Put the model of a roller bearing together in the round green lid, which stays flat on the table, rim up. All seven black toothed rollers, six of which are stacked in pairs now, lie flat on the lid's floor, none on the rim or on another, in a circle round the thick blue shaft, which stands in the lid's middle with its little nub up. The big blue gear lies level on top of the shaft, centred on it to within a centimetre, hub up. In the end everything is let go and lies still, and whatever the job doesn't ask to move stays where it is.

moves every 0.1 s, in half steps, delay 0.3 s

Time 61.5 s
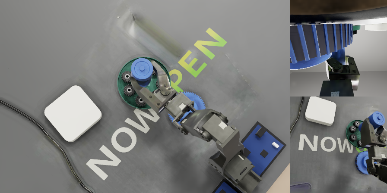C580 R499666285428511569570508571032

hold
R503504497502500496490
R506506495503500492490
R505516496502500493490
R502526499
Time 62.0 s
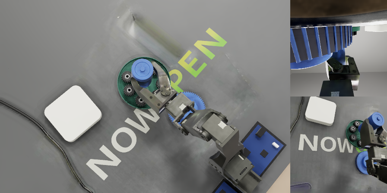C580 R499666285428512569570508571032

R500522500
R498512501
R498504501
hold
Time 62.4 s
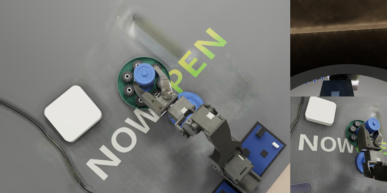C580 R500670284429514568570506571032

hold
hold
R498498501503500500523
R497496500501498502523
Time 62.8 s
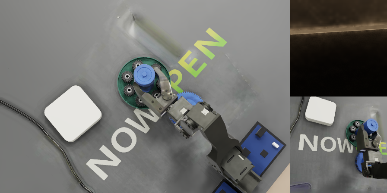C580 R500671284428514569570506571032

R510486484500496500519
R524480466497494497509
R535494467479500476500
R539506474463506458500
